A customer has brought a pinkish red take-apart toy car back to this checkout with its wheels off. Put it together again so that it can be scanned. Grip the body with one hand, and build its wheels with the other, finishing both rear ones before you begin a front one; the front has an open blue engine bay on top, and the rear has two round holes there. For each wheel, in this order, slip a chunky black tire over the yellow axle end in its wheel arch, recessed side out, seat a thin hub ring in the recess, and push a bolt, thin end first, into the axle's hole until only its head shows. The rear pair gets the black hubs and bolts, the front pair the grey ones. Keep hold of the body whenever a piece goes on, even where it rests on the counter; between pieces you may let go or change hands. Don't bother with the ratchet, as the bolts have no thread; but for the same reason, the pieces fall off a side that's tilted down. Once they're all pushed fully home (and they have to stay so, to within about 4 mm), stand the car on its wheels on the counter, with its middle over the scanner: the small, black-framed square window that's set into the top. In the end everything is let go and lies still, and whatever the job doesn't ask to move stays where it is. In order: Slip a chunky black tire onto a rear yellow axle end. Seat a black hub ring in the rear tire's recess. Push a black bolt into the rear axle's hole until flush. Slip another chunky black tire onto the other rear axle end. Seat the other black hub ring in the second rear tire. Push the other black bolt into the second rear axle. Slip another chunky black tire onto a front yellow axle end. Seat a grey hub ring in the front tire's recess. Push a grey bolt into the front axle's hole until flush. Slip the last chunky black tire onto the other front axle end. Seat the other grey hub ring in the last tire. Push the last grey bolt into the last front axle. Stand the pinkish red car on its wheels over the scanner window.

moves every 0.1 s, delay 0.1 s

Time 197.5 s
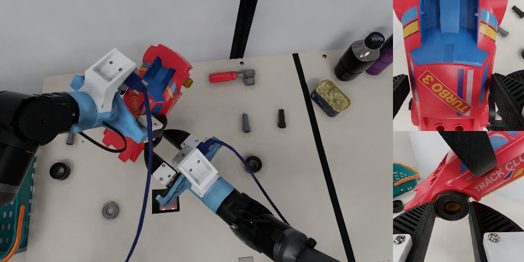C570 R477639292427523564566501575039 L473628309538581545576500435094

R500507501 L502500499
R500506500 L502500499
R500506500 L502500498
R500506500 L502500499
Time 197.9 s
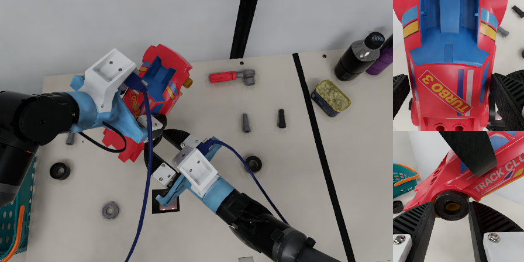C570 R477639292427522564566501575039 L472628309538581545576500435094

R500505500 L502500499
R500505500 L502500499
R501504500 L502499499
R501504500 L502499499
R500503500 L502499499
R501503500 L502499499
R501503500 L502499499
R501503500 L501499499
R500502500 L501499499
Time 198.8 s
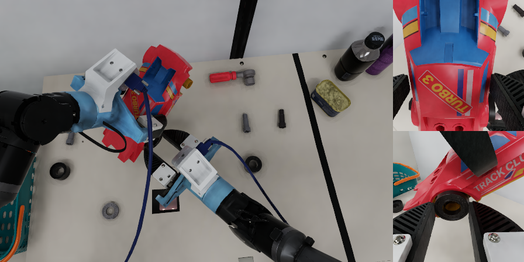C570 R477640292427523564566501575039 L472628309538581545576500435094

L501499499
L501499499
L501499499
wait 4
R503499497
R506500495
R510501493497500497490
